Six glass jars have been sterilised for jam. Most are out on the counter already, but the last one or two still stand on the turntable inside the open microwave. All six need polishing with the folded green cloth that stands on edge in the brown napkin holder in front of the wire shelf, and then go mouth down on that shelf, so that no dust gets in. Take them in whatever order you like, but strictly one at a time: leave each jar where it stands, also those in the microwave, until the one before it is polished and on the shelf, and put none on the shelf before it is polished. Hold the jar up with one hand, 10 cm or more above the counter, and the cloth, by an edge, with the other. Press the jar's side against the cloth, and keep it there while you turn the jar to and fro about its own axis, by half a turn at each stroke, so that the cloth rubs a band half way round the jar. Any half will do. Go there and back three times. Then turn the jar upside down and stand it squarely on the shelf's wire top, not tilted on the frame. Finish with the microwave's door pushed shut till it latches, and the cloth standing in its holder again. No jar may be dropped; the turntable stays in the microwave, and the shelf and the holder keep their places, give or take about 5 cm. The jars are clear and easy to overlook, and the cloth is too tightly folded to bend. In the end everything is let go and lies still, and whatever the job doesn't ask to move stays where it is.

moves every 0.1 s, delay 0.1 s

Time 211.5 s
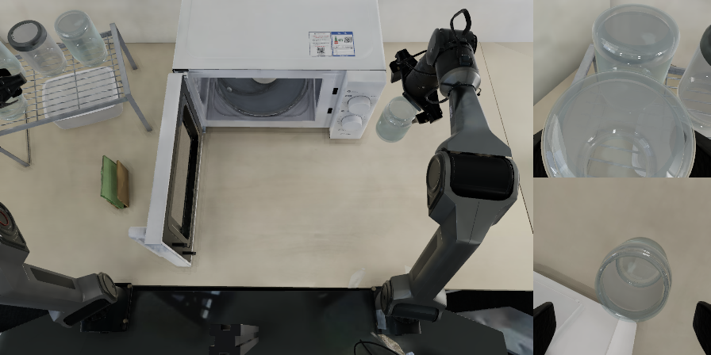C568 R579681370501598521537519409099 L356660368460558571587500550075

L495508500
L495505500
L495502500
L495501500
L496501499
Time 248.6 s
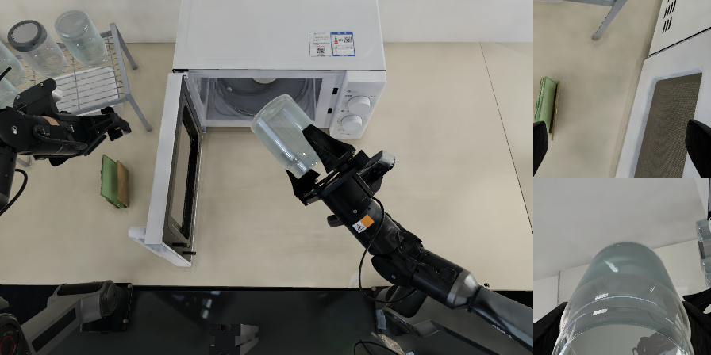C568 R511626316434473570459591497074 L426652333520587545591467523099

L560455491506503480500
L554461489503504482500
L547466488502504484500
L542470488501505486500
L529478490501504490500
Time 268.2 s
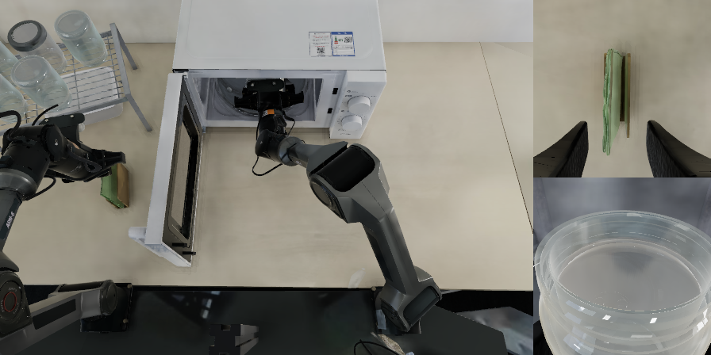C568 R499692395493527596600500507074 L410682328497598520599500516041

R500477478504500501490
R501476478505501502490
R502479477505502502490
R502482476504502503490
R503482476504502503490
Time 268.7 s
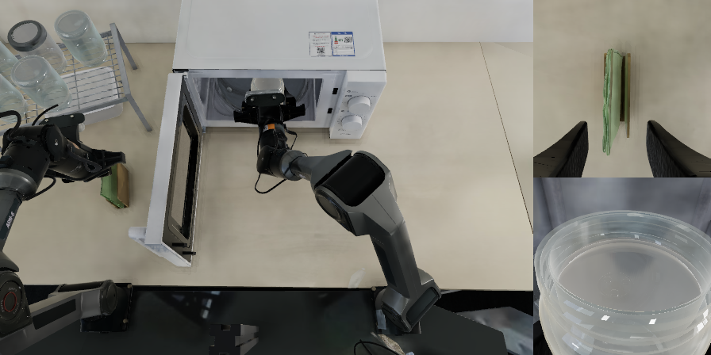C568 R499690384492529595600498509074 L410682328497598520599500516041

R503481476505502503490
R504481477505503503490
R504482477505503503490
R504482477505503504490
R504483476505503504490
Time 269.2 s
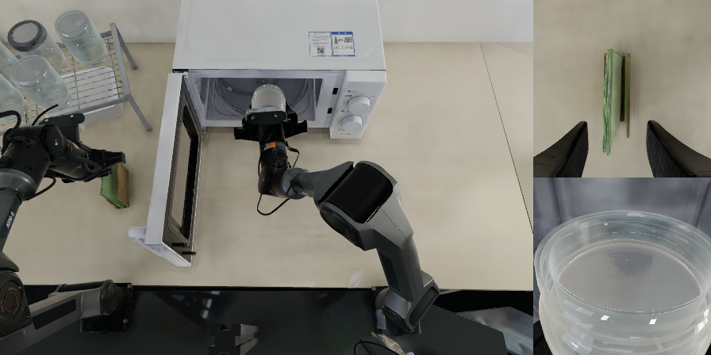C568 R500689372492529595600498509074 L410682328497598520599500516041

R503483476505503503490
R503484476505502503490
R509484477503502503490
R515485477502502503490
R525486478502503503490
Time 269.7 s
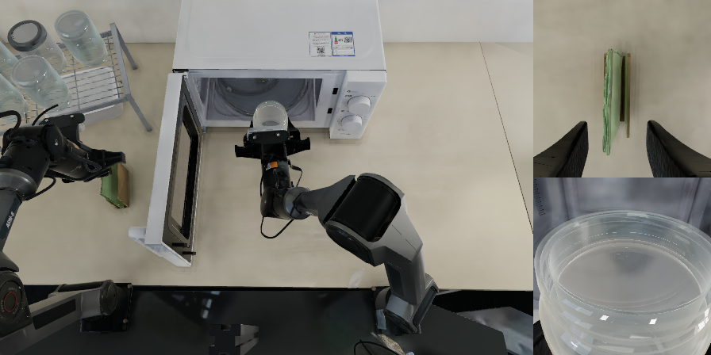C568 R501688361491529595600498510074 L410682328497598520599500516041

R532488478501503502490
R525488485502503502490
R527488487502503502490
R531489487502504502490
R537490485502504502490
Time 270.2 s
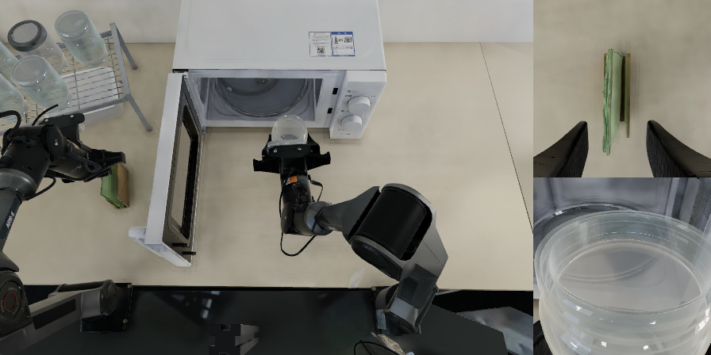C568 R512687351493533594600498508074 L410682328497598520599500516041

R525489491503503502490
R527489493503503502490
R531489493503503501490
R539491490503504501490
R529491494503504501490
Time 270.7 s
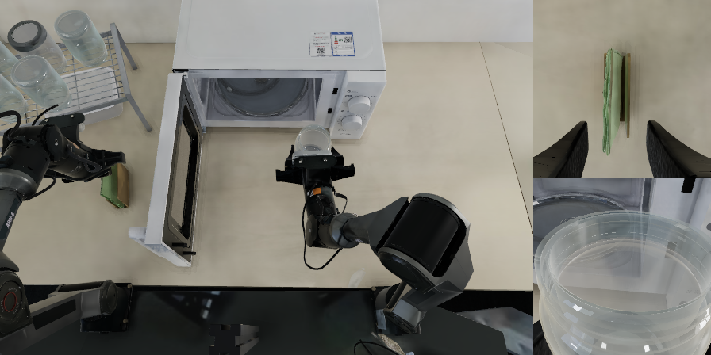C568 R525688344496536593600498505074 L410682328497598520599500516041

R530491496504504501490
R533491496504504500490
R541492495503505500490
R530491498504504500490
R530492501504505500490
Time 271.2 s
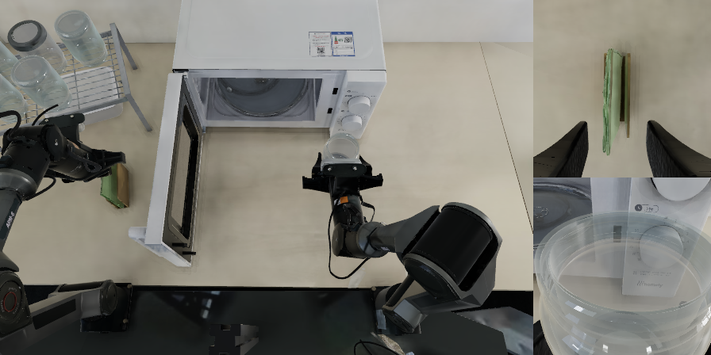C568 R540689340501538592600496500074 L410682328497598520599500516041

R534493503504506500490
R541494503504507500490
R530492503504505500490
R530492507504506500490
R534492511504507499490
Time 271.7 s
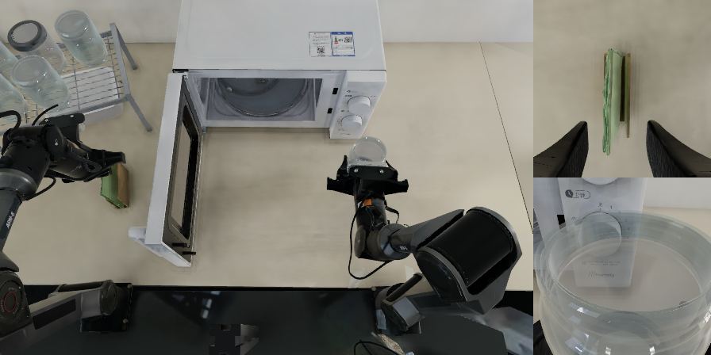C568 R554690339509539591600494493074 L410682328497598520599500516041

R541495513504508499490
R529495510504505499490
R527497515503504499490
R531497521504505499490
R537497526504506499490
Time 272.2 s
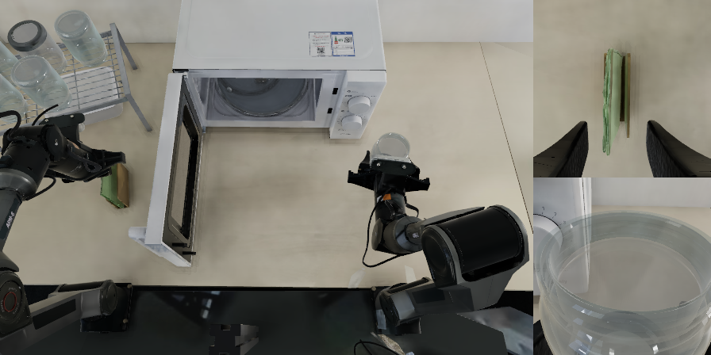C568 R568691341517540590599493484074 L410682328497598520599500516041

R526495523505505499490
R523494527506503499490
R525495533507503499490
R530495538507503500490
R522493531507502500490
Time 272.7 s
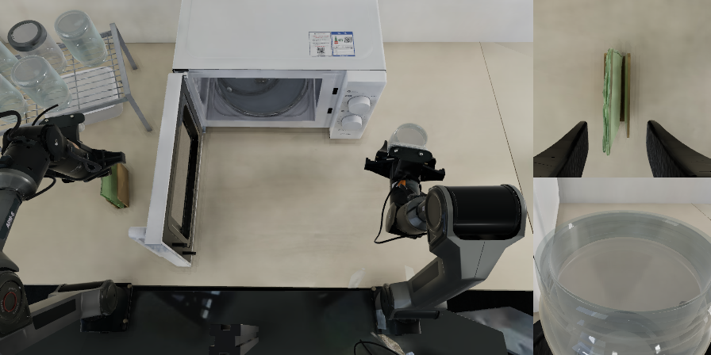C568 R579694350523540589597492479074 L410682328497598520599500516041

R521494531507502500490
R522498535507501500490
R527499540507502500490
R520495530507501500490
R518496531507501500490
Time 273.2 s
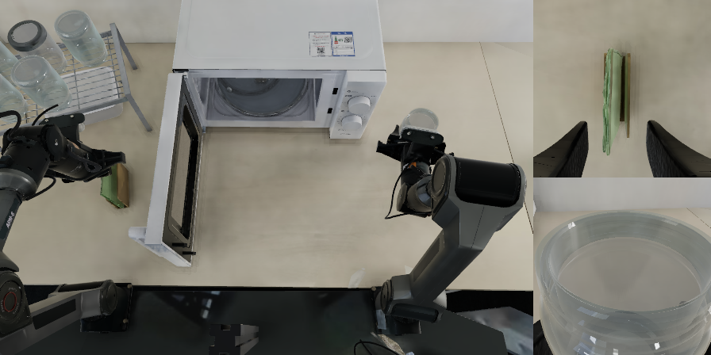C568 R588698361524538589597494476074 L410682328497598520599500516041

R517499534507501500490
R516498531507501500490
R512499529507500501490
R508499527507500501490
R506498525506500501490
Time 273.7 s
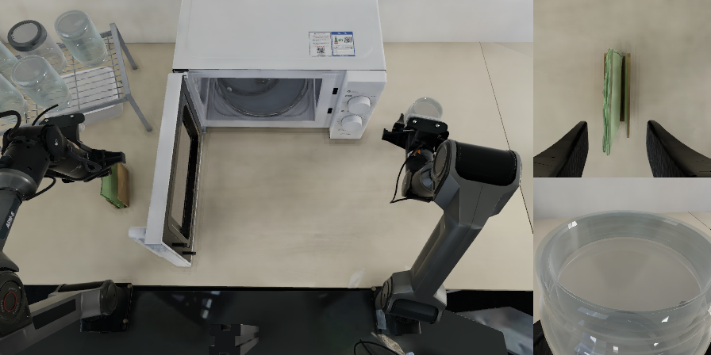C568 R592702371523536590597496476074 L410682328497598520599500516041

R505499518506501500490
R504500513506501500490
R503501510506501500490
R503496509506501500490
R503494509507501499490
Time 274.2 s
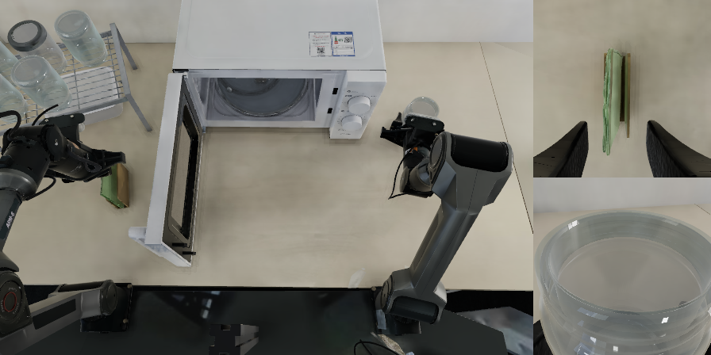C568 R593707375523536591597498476074 L410682328497598520599500516041

R502497508505501499490
R502499507505501499490
R503502506504501500490
R502502505
R502502504
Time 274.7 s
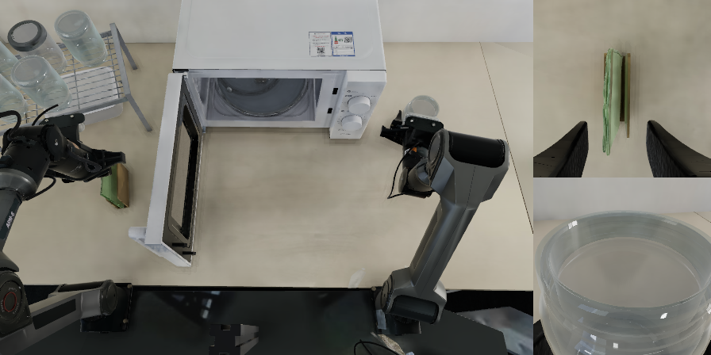C568 R593706376523531592597498476074 L410682328497598520599500516041

R502502503
R502503502
R502503502
R502502502
R501502501
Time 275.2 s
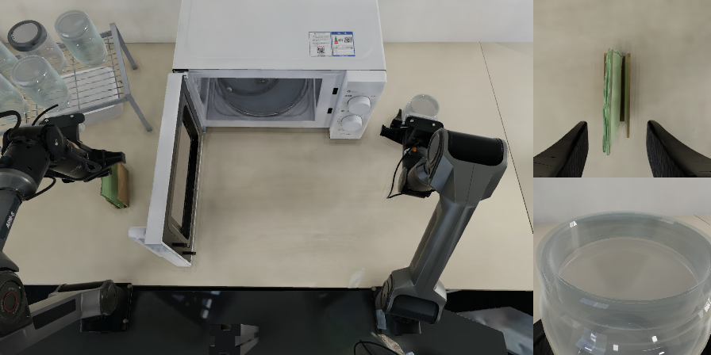C568 R594706377523530593597498476074 L410682328497598520599500516041

R501502500
R501502499
R501502499
R501502499
R501502499
R500502499
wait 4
R500501500499500500527
R500501500499500500527
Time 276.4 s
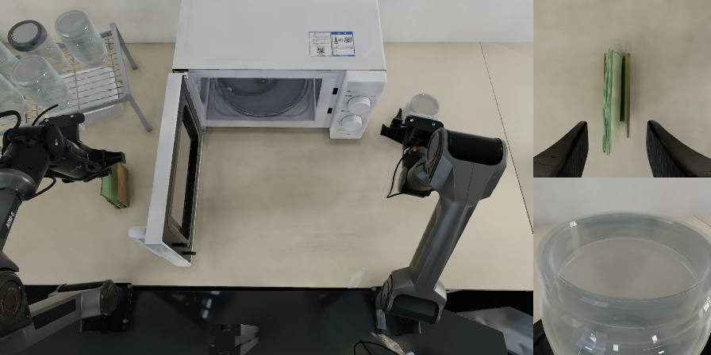C568 R594707377524530593597499476076 L410682328497598520599500516041

R500501500499500500522
R500495501
R500493502
R500493502
R500493502
R497489492495499501500
R495485482487500503500
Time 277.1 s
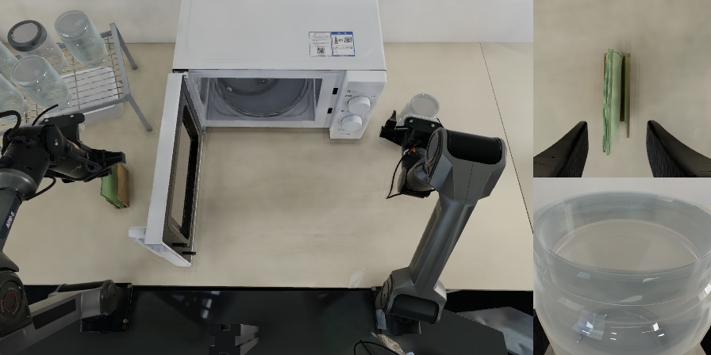C568 R594708376524533591597499475099 L410682328497598520599500516041

R494485480480500505500
R495489481477500506500
R496492486475500506500
R497492491475500506500
R498492495475500506500
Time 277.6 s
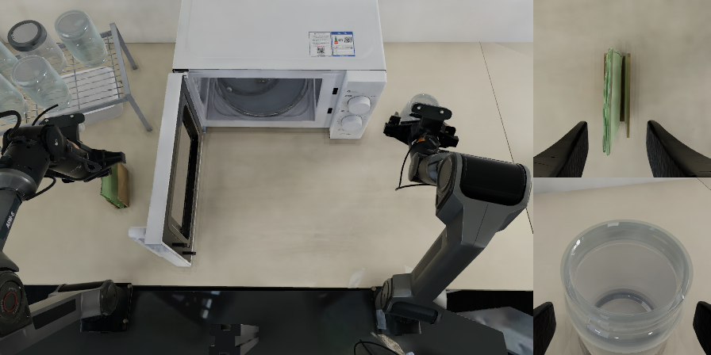C568 R592701371521556580597500475099 L410682328497598520599500516041

R500493497475500506500
R500495499475500506500
R500495501476499506500
R502498502476500506500
R503502501476500506500
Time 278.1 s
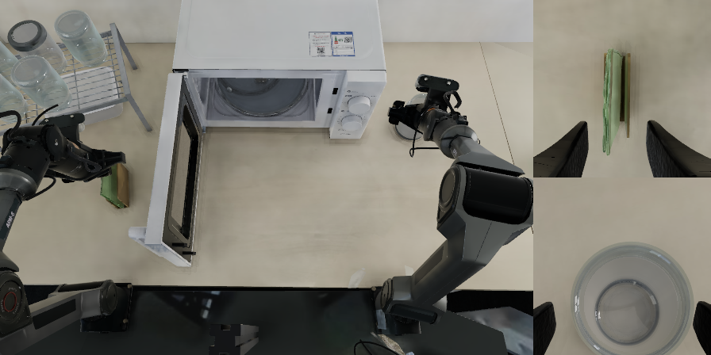C568 R591697372514580558597501475099 L410682328497598520599500516041

R503508499475500506500
R503511498475501506500
R503512497475501506500
R503512496474501507500
R503512494474501507500
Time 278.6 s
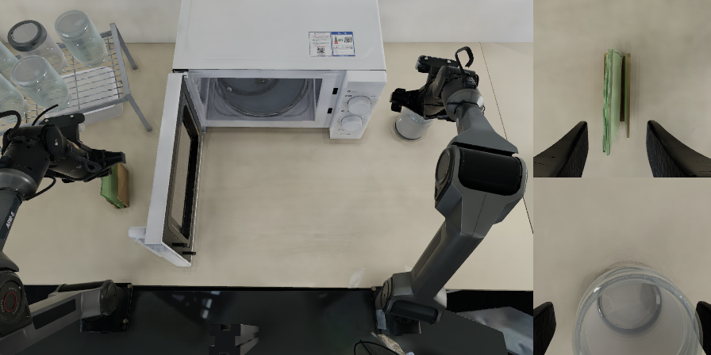C568 R592699375507595530597501476099 L410682328497598520599500516041

R503512492474501506500
R502510491482501504500
R502506492490501503500
R502503494495501501500
R503502496
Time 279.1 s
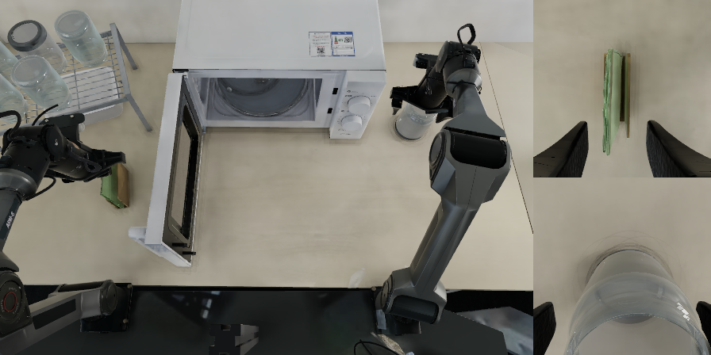C568 R592702374501600507597501476099 L410682328497598520599500516041

R503502497
R503502497498501500492
R503502497499501500492
R502501498499501500495
hold
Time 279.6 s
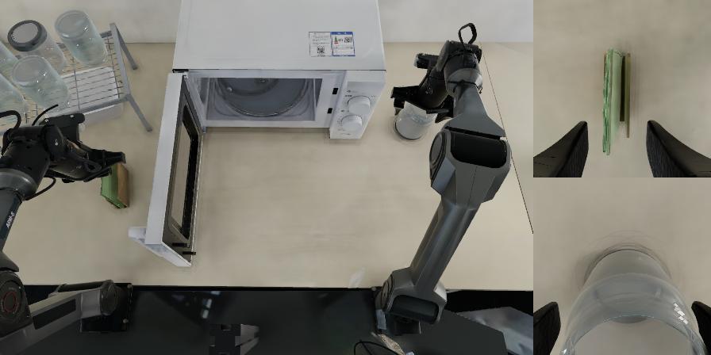C568 R592702374500600506597501475092 L410682328497598520599500516041

hold
hold
R500500500500500500460
R500500500500500500460
R500500500500500500460
